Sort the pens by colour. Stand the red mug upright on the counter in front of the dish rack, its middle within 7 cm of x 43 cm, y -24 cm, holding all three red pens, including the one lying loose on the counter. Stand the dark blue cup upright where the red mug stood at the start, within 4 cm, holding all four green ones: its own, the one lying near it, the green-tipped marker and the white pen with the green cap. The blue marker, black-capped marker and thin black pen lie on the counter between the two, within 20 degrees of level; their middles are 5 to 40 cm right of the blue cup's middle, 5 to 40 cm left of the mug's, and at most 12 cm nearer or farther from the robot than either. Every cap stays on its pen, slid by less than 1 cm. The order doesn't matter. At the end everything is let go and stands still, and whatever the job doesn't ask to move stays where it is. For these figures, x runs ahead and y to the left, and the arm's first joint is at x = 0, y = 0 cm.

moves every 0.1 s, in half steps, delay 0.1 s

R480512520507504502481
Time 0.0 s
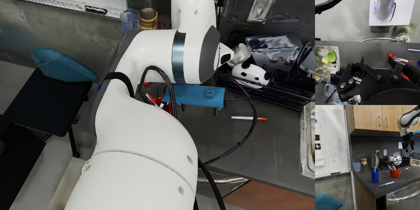C560 R531649327515597481406520528089e489570225

R461524540512506505481
R444534558517510507483
R435542566519512507474
R432544568519514507481
R434542567519514507483
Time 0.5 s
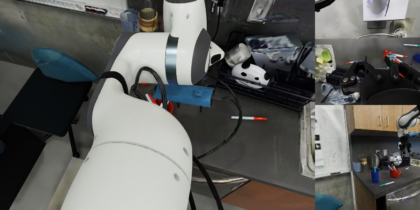C560 R523654336511599489407514533057e490570227

R434542567521514508488
R437540567521514508495
R440538562521514508495
R455530546514510506500
R460524539512510505495
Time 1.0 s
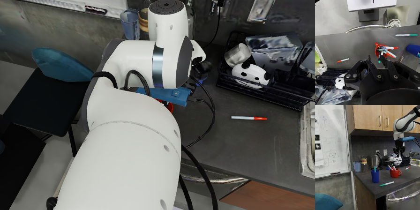C560 R513661347507600499409507540045e491569231

R465520536512510505495
R467518535512508505500
R470518529510508505500
R473516524507506505500
R478512520507506505500
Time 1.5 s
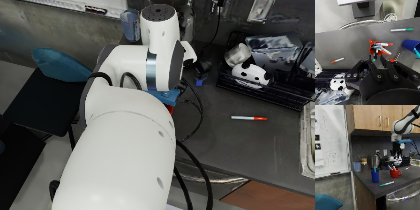C560 R507665353505600506410502544040e491568234

R479510519507506505500
R481510517507506505500
R481510517505506503500
R482510516505504503500
R487508512504504502500
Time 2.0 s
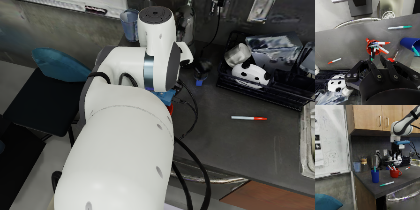C560 R504666356504600508411500545040e491568235

R488506508
R491502505
R493502504
R494500502
R494500502
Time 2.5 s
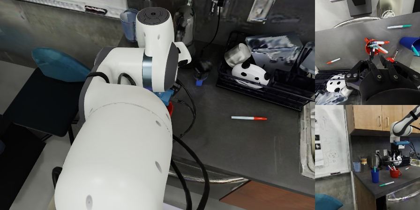C560 R504667357504600509411500546040e492568236

R494502502
R496502501
hold
hold
hold
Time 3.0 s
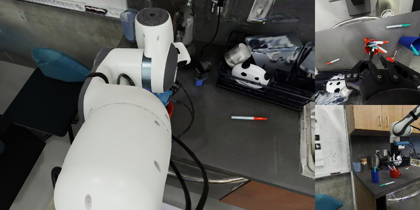C560 R503667357503599509412499547040e491568236

hold
R519518486501500501493
R537538472503500503493
R546548464503500503494
R552560462503500503495
R550568463504498502495
R537552472
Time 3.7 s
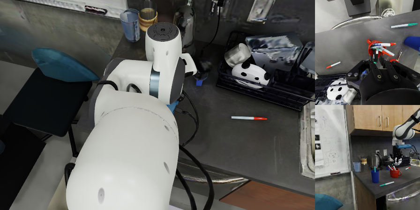C560 R509676353502599511413497549028e492568236

R525556483
R514554495
R511556503
R510544505
R508540506
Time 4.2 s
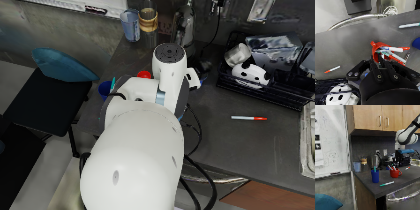C560 R511686351502599512413496549028e493567239

R509534508
R509532508
R508530506
R510526505
R510524505
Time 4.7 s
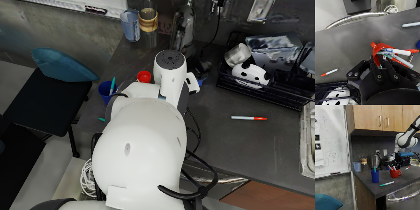C560 R511691351502599512413495549028e494567243

R510522505
R510522505
R510518502
R510512502
R510508502
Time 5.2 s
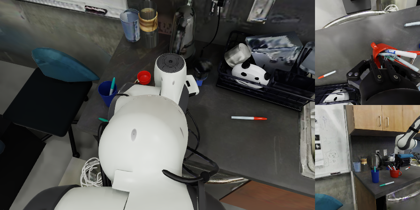C560 R511695352501599512413495549028e495567247

R510504502
R510502502
R510502502
R510502502
R507502502
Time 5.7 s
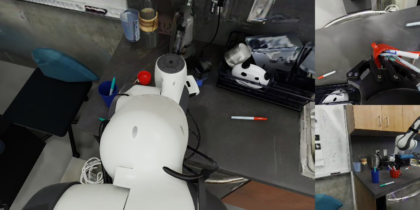C560 R511695352501599512413495548028e495567247

R504500502
hold
hold
hold
hold
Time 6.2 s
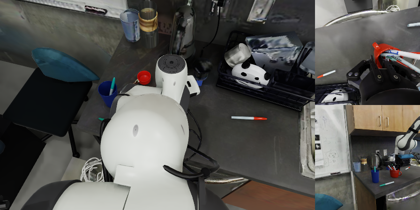C560 R512696352502599512412496547028e495567248

hold
hold
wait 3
R500500500499500501472
R500500500499500501472
R500500500499500501475
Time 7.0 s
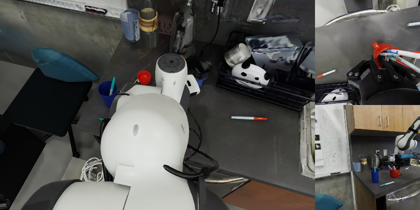C560 R512695352502599512412496547016e495567248

R500500497499500501485
R499502496499500501491
R500502494499500501491
R500502494499500501492
R500502494
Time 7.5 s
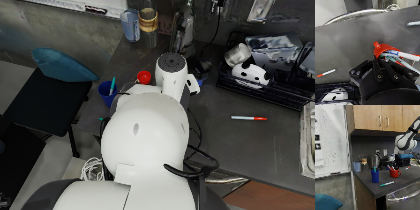C560 R512695353502599512412496547009e496567248

R500502494
R500502494
R500502494
R499484496
R499468496
R497450497
R496434501
R495436507507500499492
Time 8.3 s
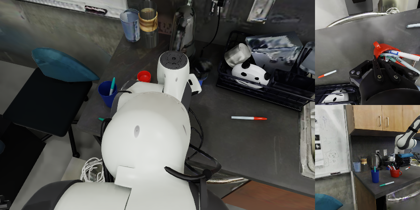C560 R513694351501600508412497547009e495567247

R494446511510500499492
R494460511508500500492
R492470509507500499492
R492474509507500499492
R494474511507500499492
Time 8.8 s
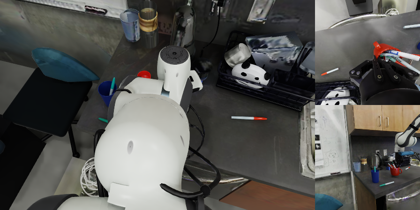C560 R513690351501600509412497547009e494567243

R494476511507502499492
R494482508
R496490504
hold
hold
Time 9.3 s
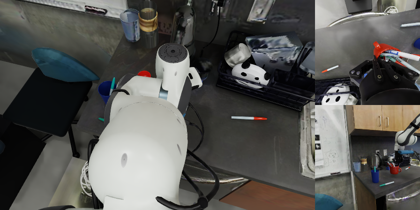C560 R512686352501599512412495547009e494567241

R500506497
R500506497
R500506497
R500506497
R500504500
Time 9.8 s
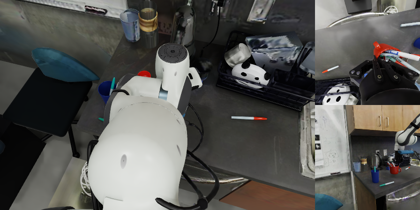C560 R512686352501599512412495548009e494567241

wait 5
R530502492500502500492
R558500481501506501492
R584500471501508501492
R572498473
R577496469503504500492
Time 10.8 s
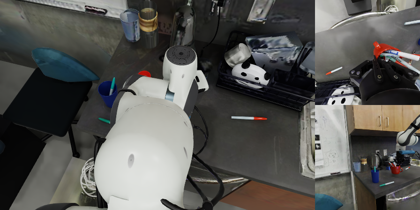C560 R518687350501599511415495552009e494567241

R578494468503502500492
R589494461504504499492
R570492467
R573492465503502497492
R576492465503502497492
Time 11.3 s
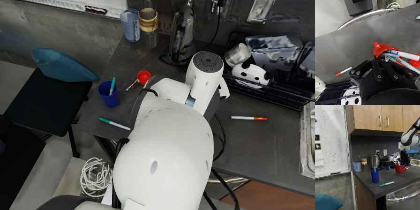C560 R532688345500599512418493556009e495567240

R589492461503504497492
R570492467
R574494466503502497492
R577492466503502497492
R588492464503502497492
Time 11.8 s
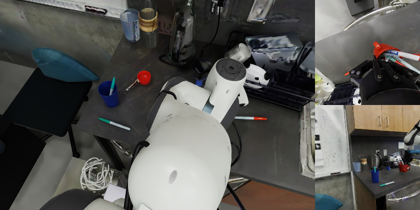C560 R546688340500599512421493561009e496567239

R571492471
R575492473503502497492
R582494475503502497492
R595494471501504499492
R579496478
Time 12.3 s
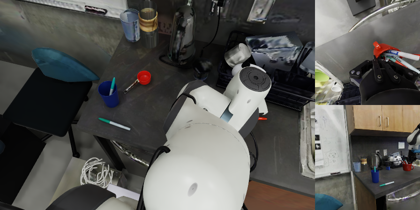C560 R558687333500599514424491565009e498567239

R584498476500502497492
R586500477500502497492
R598498472500504500492
R579498478
R584500476499502499492
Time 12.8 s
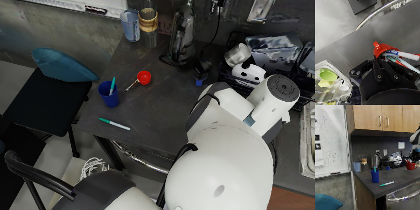C560 R570687329501599515427490568009e500567241

R585500475500502500492
R595500471500504500492
R576498477
R579500478500504500492
R576502477500504503492
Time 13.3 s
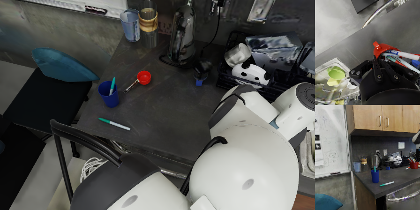C560 R584687324502599515431491572009e505567245

R578502479
R568504480500502503492
R555514483
R542522490
R532526493
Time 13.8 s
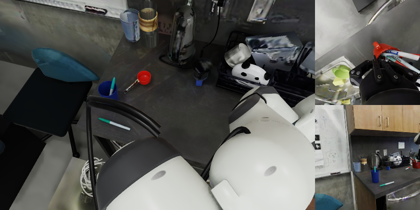C560 R595688320502599515434490574009e509567250

R526526496
R523524498
R520520501
R518518500
R517518501
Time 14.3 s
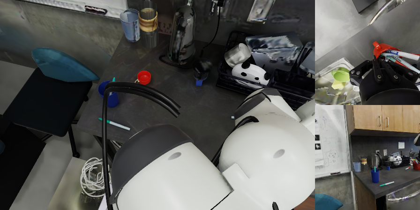C560 R596693319500599514434490574009e512568253

R517518501
R516514499
R514508501
R513504499
R513500499
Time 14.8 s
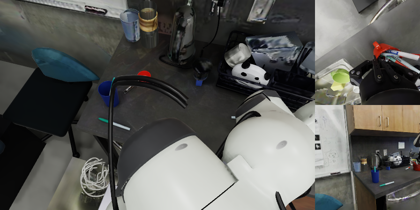C560 R597695319500599514434490574009e513568255

R513500499
R513500499
R510500499
R508500500
R504500502
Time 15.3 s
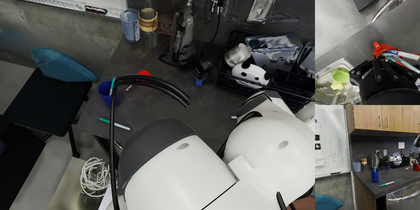C560 R598696319501599515433490573009e514568255

hold
hold
hold
hold
hold
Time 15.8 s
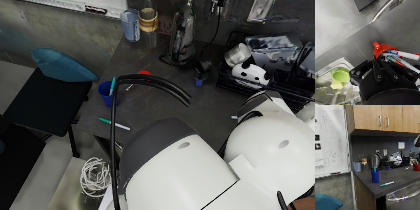C560 R598695319501599515432490573009e514568255

hold
hold
R500500500500502500520
R500500500500502500520
R499500501500502500520
R496502498500502500510
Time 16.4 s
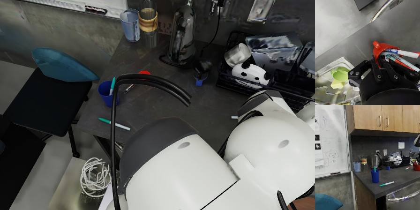C560 R599695320501599515433490573022e514568255

R493504495
R493506495
R493506495
R493506495
R495504497
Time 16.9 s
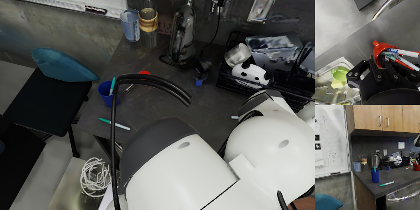C560 R599695319501599515433490574028e514568255

R496502498
hold
hold
R499466496
R499434490
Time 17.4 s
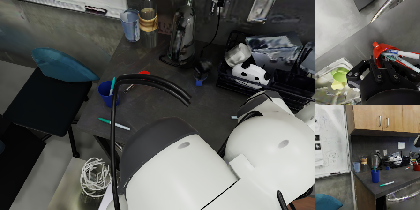C560 R598695319501599515434490574028e513568254

R496408490
R494390490500496500500
R489392512502488487500
R485400535506482476500
R478424557506478471500
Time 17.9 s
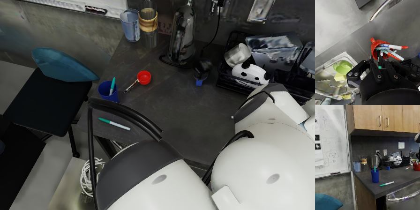C560 R598681321505598518431491572028e508567247

R474448564506478471500
R475470559504480472500
R484486536501486480500
R488496529501490483490
R494500524501490486490
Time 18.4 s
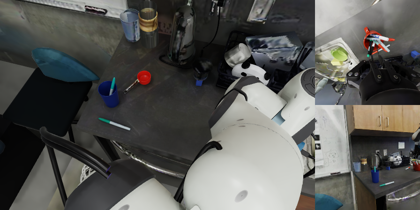C560 R594673333519595524422500563026e503567243

R494500524501490486492
R495502521501492486500
R496502520501492489500
R496504517499494490500
R499504517499494490500
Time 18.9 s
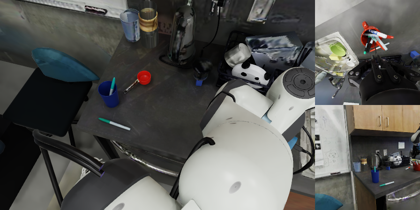C560 R593673338525593527420504559018e502567243

R499504517499494490500
R501506516499494493500
R502506509498496494500
R505506506
R505506503
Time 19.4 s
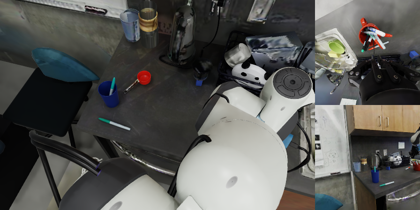C560 R592673340527592529418506557018e502567244

R507504502
R506504500
R506504500
R506504500
R507504499
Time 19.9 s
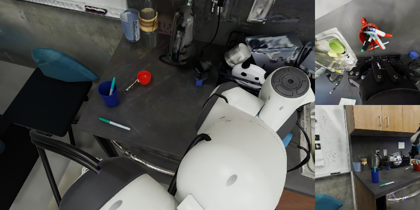C560 R592673340528592529418507557018e502567244

R507502499
R507500499
R506498500
R504496502
R503496503
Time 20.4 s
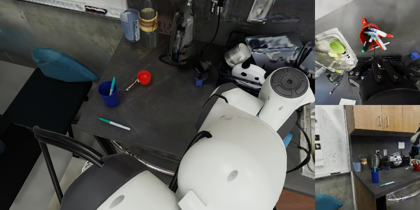C560 R592674340528592528418508557018e502567245

R501498501
hold
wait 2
R501518504497494500500
R501532507496490498500
R502540511496486498500
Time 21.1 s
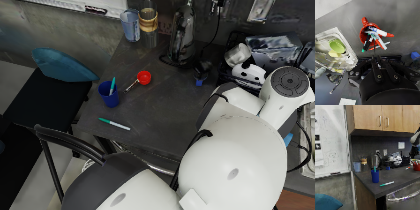C560 R593675340528592527418508556018e503567246

R502538511497486497500
R504534513499490499500
R505528512499492499500
R504522510
R506518510
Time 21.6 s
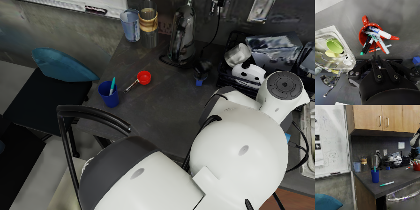C560 R593681341528592526416510552018e506567251

R506518510
R506518510
R505514509
R502510509
R501504507
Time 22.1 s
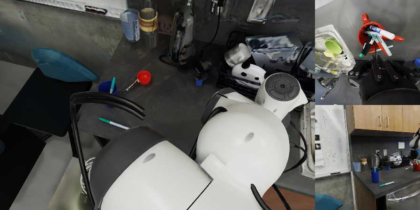C560 R594684342528592526415511552018e508567253

R500500506
hold
hold
hold
hold
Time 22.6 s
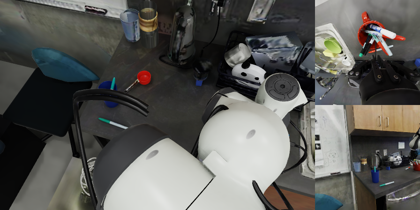C560 R595684343528592527415511551018e509567254

hold
hold
hold
R499500499500500500482
R499500499500500500482
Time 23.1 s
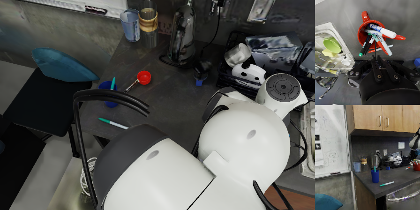C560 R595684343528592527414511551016e509567254

R499500499500500500485
R499500499500500500495
hold
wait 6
R504484507
R507468517
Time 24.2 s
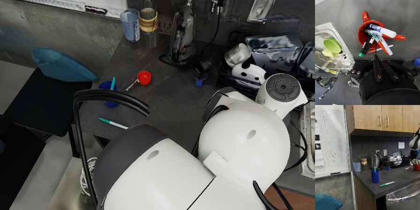C560 R595684343528592527414511551004e509567254

R514446533
R519428545
R520416552
R521412556
R516400548
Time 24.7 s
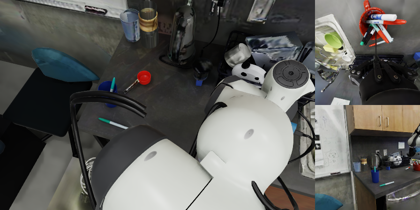C560 R598673351529591529414511550004e508567254

R513390539
R507416523
R499446511
R494478502
R493494501
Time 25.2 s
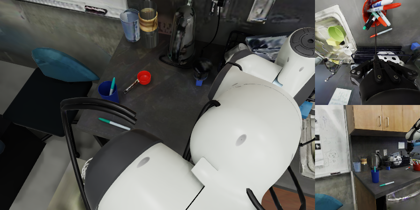C560 R601660355529591529414511550004e507567253

R493498501
R493498501
R496496501
R499496501
hold
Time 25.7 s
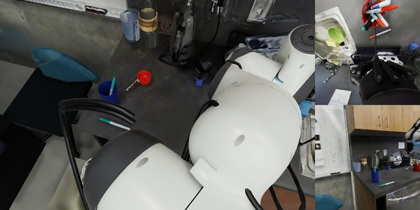C560 R600660355528592528414511550004e507567253

hold
hold
hold
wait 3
R485478465496498504497
R466454431488496508497
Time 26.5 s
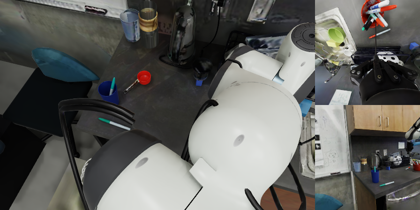C560 R600660355527593527415510551004e506567251

R444442419484494509497
R428436417483490507497
R426444426486490505497
R417466443484488506497
R408488454481488506497
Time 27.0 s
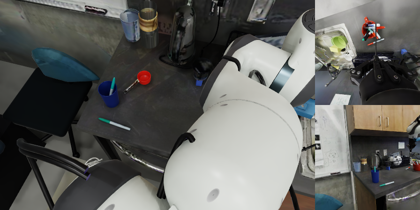C560 R589650343519597518413508548004e500567243

R421502466484490503497
R419510478484492503497
R414516485486494505497
R407518489486494505497
R401518492486494505497
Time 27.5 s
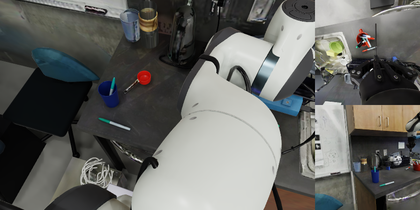C560 R575650341514599509410508544004e496567238

R399518491486494505497
R399518491486494505497
R427514490490496504497
R427514490491496505497
R423514491491496508497
